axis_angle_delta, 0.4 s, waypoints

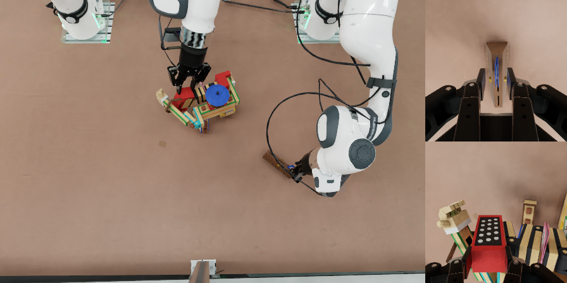R 427 -53 221, 36 -22 -91, -33 88 -34, 45. L 660 327 81, -14 -14 -98, 73 -68 0, 30. Camera 885 16 1050, -32 2 -95, 1 100 2

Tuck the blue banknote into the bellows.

right position: 0.0 0.0 0.0; gripper: 0.4
left position: -0.2 -0.1 -1.0; rotation: -0.29 -0.85 0.43 0.1; gripper: 3.0
